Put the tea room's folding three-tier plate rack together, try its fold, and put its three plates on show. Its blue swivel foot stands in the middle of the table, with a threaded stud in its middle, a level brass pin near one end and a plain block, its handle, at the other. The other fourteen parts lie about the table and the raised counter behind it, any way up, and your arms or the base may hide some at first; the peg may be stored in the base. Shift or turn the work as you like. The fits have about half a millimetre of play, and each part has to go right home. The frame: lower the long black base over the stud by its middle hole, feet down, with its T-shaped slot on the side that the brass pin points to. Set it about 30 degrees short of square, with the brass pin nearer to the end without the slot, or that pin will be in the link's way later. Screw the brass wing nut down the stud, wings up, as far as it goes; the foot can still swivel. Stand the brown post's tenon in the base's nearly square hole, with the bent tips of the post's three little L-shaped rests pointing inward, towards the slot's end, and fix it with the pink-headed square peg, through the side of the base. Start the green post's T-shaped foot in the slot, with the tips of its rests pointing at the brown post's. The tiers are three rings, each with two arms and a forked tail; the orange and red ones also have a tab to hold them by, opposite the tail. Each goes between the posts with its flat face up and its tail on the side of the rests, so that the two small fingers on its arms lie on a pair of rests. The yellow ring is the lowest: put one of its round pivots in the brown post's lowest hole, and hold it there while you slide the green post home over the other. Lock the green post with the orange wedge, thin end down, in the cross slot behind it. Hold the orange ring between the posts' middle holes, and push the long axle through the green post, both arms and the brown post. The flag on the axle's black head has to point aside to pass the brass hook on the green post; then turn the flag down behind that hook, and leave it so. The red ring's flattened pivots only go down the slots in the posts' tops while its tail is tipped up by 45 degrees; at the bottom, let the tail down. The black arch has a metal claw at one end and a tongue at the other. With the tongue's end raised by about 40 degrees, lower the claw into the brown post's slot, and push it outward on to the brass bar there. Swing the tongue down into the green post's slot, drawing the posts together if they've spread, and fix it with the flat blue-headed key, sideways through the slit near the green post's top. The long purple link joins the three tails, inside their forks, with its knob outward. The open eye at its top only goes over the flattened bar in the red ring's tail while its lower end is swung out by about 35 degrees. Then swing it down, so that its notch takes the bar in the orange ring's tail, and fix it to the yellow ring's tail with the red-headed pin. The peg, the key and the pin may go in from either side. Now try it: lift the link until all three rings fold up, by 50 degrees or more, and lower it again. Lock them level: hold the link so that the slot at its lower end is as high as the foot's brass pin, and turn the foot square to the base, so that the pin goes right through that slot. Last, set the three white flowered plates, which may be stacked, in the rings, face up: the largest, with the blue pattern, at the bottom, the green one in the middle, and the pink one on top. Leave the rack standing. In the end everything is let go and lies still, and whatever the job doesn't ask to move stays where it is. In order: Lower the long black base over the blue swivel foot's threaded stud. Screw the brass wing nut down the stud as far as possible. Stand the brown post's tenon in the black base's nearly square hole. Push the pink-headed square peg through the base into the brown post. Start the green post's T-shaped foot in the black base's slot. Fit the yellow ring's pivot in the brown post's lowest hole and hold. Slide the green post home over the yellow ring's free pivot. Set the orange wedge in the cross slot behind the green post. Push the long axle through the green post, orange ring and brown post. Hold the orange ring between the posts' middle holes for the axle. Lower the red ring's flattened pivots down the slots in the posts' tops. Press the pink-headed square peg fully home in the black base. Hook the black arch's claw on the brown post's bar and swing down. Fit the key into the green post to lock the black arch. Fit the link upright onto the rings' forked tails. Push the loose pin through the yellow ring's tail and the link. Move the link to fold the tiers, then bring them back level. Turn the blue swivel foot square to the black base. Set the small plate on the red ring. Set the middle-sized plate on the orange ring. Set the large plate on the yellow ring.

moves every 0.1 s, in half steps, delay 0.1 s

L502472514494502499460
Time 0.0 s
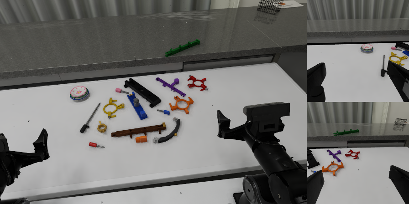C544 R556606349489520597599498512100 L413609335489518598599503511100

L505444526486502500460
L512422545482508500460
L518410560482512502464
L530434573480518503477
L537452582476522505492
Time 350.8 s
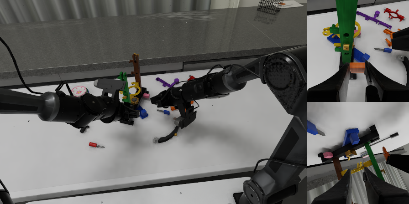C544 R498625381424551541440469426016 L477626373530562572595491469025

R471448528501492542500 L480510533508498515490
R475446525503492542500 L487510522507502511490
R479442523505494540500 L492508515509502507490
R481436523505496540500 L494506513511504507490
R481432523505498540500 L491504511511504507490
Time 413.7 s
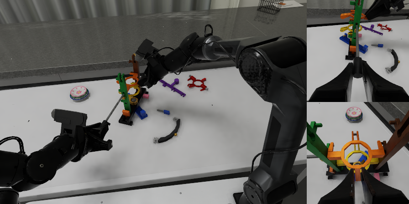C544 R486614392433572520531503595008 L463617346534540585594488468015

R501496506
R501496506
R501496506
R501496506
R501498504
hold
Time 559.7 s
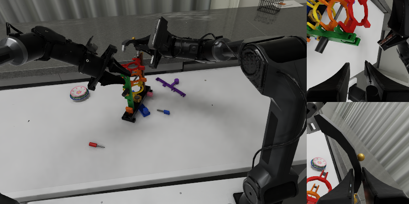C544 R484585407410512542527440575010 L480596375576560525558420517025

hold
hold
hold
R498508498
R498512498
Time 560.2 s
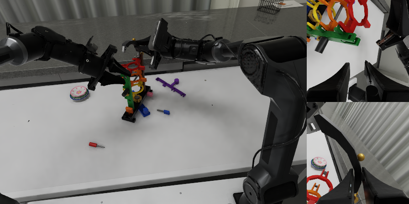C544 R485586407410511542528440575010 L480596375576560525558420517025

R498512500
R498506498
hold
hold
hold
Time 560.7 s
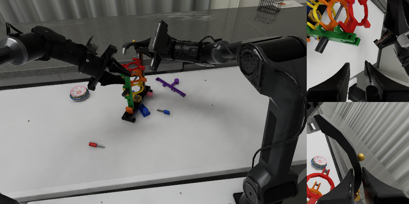C544 R485587407410511542528441575010 L480596375576560525558420517025

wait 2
R498502498
R498502496
hold
R500500498
hold
R502500500
R504500503
R504500503
R503500506
R503500506
R505500507
R506500511
R506500515
R506500513
R506500511
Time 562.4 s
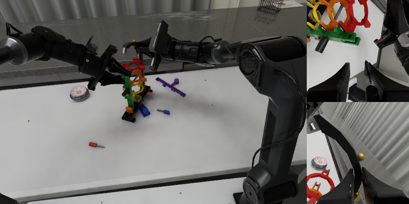C544 R485587407410511542528441576010 L480596375576560525558420517025

R505500509
R505500509
R505500509
R505500509
R503500506
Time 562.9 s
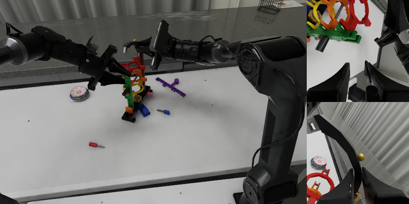C544 R485587408410511542528441576010 L480596375576560525558420517025

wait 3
R498500496
R495500491
R495500491
R494502487
R492502483
R494502485
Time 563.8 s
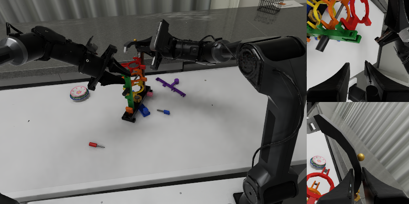C544 R485587408410511542528441576010 L480596375576560525558420517025

R494502487
R494502489
R495502491
R495500491
R497500490
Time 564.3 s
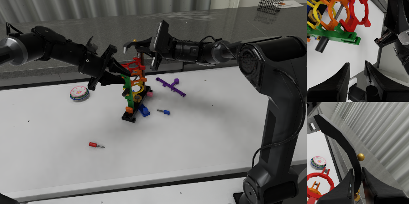C544 R485587408410511542528441576010 L480596375576560525558420517025

R497502494
hold
hold
hold
hold
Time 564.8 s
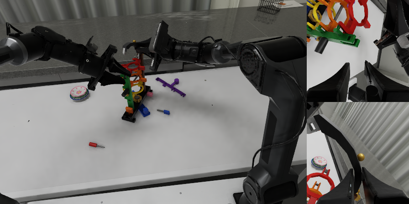C544 R485587407410511542528441575010 L480596375576560525558420517025

R500500498
hold
R499500496
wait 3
R500500502
R503500506
R503500506
R505500505
R502498504
R501498504
R499498504
R497498504
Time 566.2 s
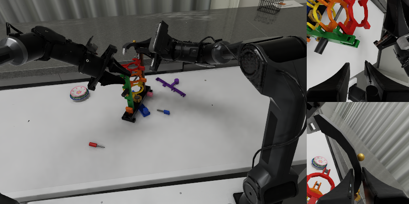C544 R485587406410511542528441576010 L480596375576560525558420517025

R497498506
R499500506
R501500506
R503500506
R503500506
R503498506
R503498506
R503496506
R503498510
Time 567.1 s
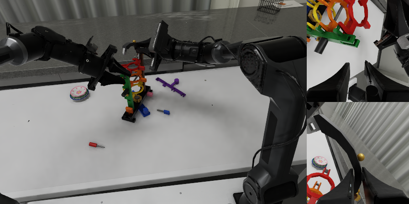C544 R485587407410512542528441576010 L480596375576560525558420517025

R504498514
R504498514
R504498512
R505498507
R505498507
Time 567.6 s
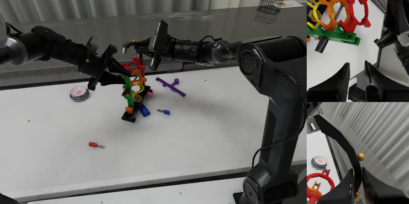C544 R485587408410512542528441576010 L480596375576560525558420517025

R505498507
R505498507
R505498505
hold
hold
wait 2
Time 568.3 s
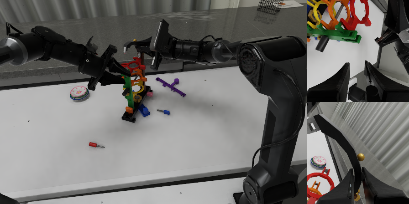C544 R485587408410511542528441576010 L480596375576560525558420517025

R497500494
R493500491
R495500491
R492500487
R492500483
R494500485
R494500487
R494502489
R497500490
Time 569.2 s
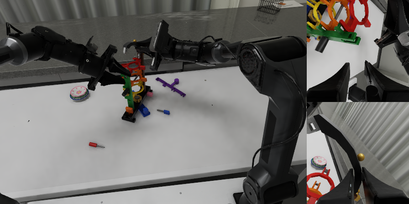C544 R485587408410511542528441576010 L480596375576560525558420517025

R497500490
R497500494
R498500496
hold
hold
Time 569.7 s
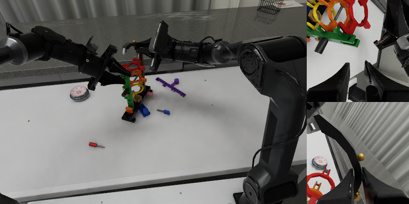C544 R485587406410511542528441575010 L480596375576560525558420517025

hold
hold
hold
R500500498
R499500496
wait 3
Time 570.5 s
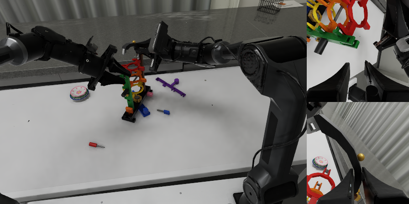C544 R485587406410511542528441576010 L480596375576560525558420517025

R502500504
R505500505
R505498505
R503496506
R501496504
R497496504
R497498504
R499498506
R501500508
R503500510
R505500509
R505498507
R503498508
R503496508
R501496508
R499496508
R502496512
R506498515
R506498515
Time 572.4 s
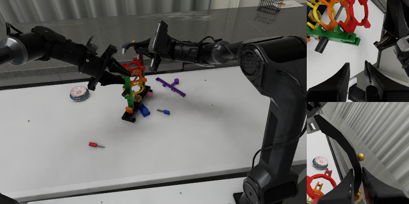C544 R484587406410512542528441576010 L480596375576560525558420517025

R506498513
R506498511
R505498509
R505498509
R505498509
R505498507
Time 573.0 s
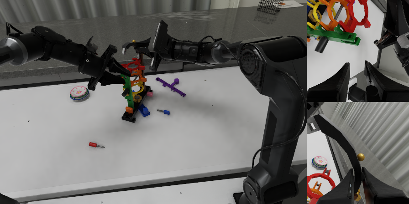C544 R485587407410512542528441576010 L480596375576560525558420517025

R502498504
hold
hold
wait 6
R501498504
R503498508
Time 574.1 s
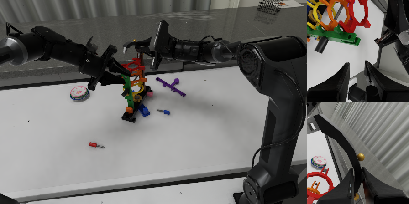C544 R485587408410511542528441576010 L480596375576560525558420517025

R503500506
hold
hold
hold
R503500506
R503500510
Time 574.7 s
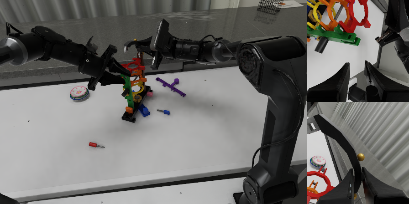C544 R486587409410511542528441576010 L480596375576560525558420517025

R503500508
R502500504
hold
hold
R498502498506502497491
R496502497509504495491
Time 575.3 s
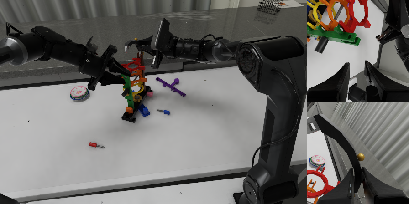C544 R486587410410511542528441576010 L480596375576560525558420517025

R495504495515504494491
R495504493515506494491
R497504492517506492491
R495506491517506492491
R495506491519504491491
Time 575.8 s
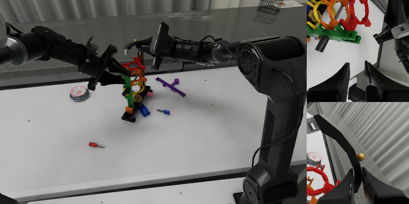C544 R486588410411510544526432569010 L480596375576560525558420517025

R495506491519504489491
R497506490519504489491
R496506488519504489491
R496506488521502491491
R496506488521502491491
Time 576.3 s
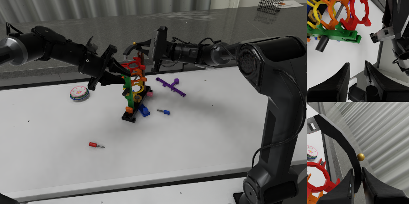C544 R485589408412509546522421557010 L480596375576560525558420517025

R494506489519502491491
R494506487519502491491
R494506487517502492491
R494506487517502492491
R496506488511500494491
